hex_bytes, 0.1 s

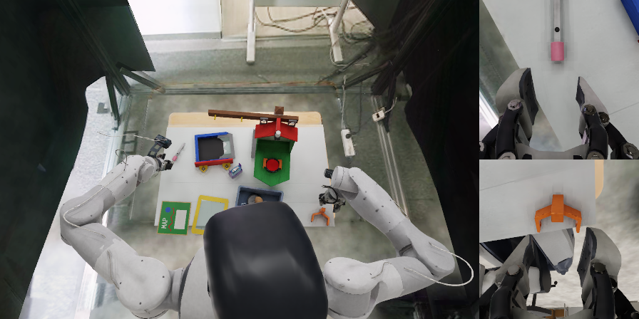R 357 1147 274, -3 99 -11, 97 0 -25, 48. L -340 1186 494, 23 84 48, 90 0 -44, 43. Camera 1239, -1 92 39, 100 1 0

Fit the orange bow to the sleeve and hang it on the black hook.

7FD802860800814804AE4800800800800800800A7A
